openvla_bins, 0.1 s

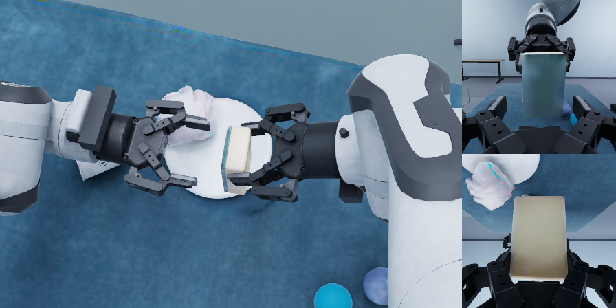R 16 0 803, -85 4 52, -18 91 -36, 63. L -47 -1 847, 98 17 -9, -20 91 -37, 85. Camera 1003, 0 -37 -93

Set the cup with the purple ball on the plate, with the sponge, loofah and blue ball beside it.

128 128 128 128 128 128 70 128 128 128 128 128 128 255
